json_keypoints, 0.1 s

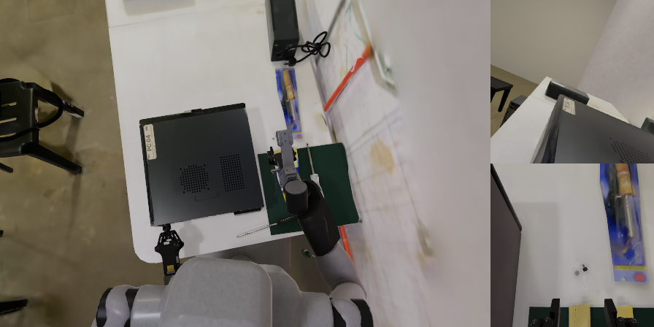R 439 -118 98, 68 13 -72, 18 -98 0, 42. L 166 219 165, 97 23 -1, 21 -87 44, 6. Camera 167 -18 1154, 20 1 -98, 5 -100 0
{"right": {"points": [357.2, -133.4, 184.4, 432.9, -87.6, 97.5, 444.3, -148.9, 97.6]}, "left": {"points": [49.7, 191.5, 166.5, 169.2, 207.8, 170.5, 163.7, 230.3, 159.1]}}

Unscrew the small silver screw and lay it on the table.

{"right": {"points": [357.2, -133.6, 184.2, 432.8, -87.5, 97.3, 444.3, -149.4, 97.3]}, "left": {"points": [49.2, 191.8, 167.0, 168.0, 210.8, 172.1, 164.5, 225.9, 159.5]}}
